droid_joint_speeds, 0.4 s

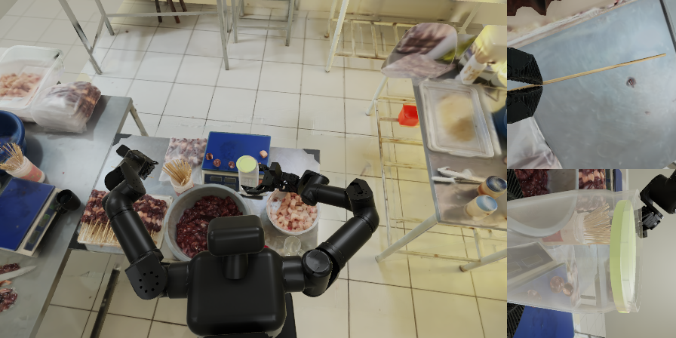R joints 99 -129 -64 -95 -71 -20 16, 502 -21 199, 35 89 -29, 93 -36 0, 90. L joints -106 31 -162 -54 -162 14 33, 604 460 88, 25 24 -94, 82 -56 8, 3. Camera -180 -44 1427, 51 -2 -86, -6 -100 -1

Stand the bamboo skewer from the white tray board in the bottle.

[0.00, 0.00, 0.00, 0.00, 0.00, 0.00, 0.00, 0.48, -0.01, 0.00, 0.00, -0.03, 0.00, -0.02, 0.00, 1.00]
